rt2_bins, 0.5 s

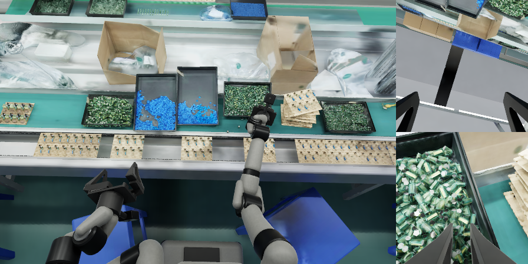R 715 -263 45, 82 -28 -50, -33 -94 -1, 18. L 277 255 380, 93 3 -37, -15 94 -30, 89. Camera 42 46 1064, 47 0 -88, 3 -100 2

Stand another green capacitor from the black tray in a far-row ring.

0 128 128 126 128 128 128 202 128 128 128 128 128 128 2
